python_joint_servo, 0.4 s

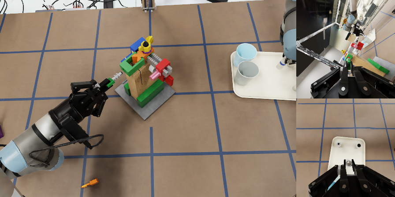R joints 75 -67 97 234 -109 74, 618 -499 131, -1 -34 -94, -100 1 0, 23. L joints -75 -124 -141 -276 27 -299, 479 115 245, 67 -74 0, -39 -35 -85, 10. Camera 170 -22 809, 41 3 -91, -2 -100 -4
right.servo_j([1.301, -1.166, 1.695, 4.078, -1.897, 1.290])
right.gripper.move(0.023)
left.servo_j([-1.306, -2.168, -2.465, -4.820, 0.475, -5.225])
left.gripper.move(0.010)

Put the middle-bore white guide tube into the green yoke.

right.servo_j([1.405, -1.282, 1.570, 4.363, -1.770, 1.869])
right.gripper.move(0.000)
left.gripper.move(0.000)
